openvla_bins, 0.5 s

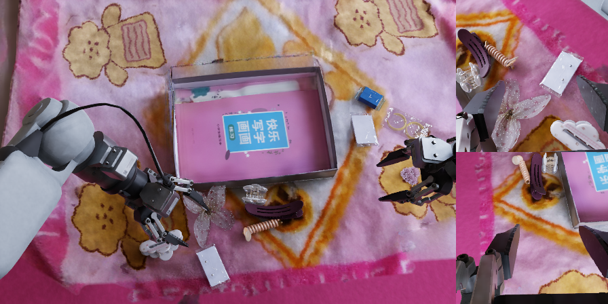R 259 50 949, -62 29 73, 2 -93 38, 60. L -57 129 984, 62 52 59, -47 84 -25, 67. Camera 1064, 0 -38 -93

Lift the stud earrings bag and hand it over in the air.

128 128 128 128 128 128 152 138 155 151 126 150 222 141
